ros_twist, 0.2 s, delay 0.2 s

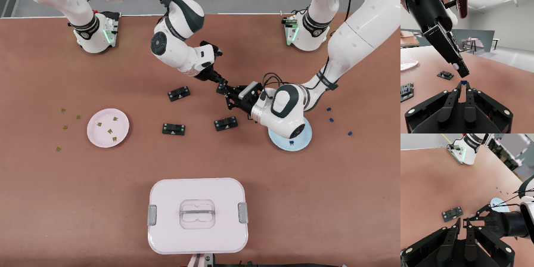R 317 95 147, -12 60 -79, 68 63 38, 18. L 333 113 110, -68 -63 -37, -69 73 3, 16. Camera 869 28 1034, -35 -3 -94, -1 100 -2

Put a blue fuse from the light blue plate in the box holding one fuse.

right_twist: {linear: {x: 0.005, y: 0.005, z: -0.020}, angular: {x: 0.00, y: 0.00, z: 0.00}}
right_gripper: {position: 0.018}
left_twist: {linear: {x: 0.000, y: 0.000, z: 0.000}, angular: {x: 0.00, y: 0.00, z: 0.00}}
left_gripper: {position: 0.000}
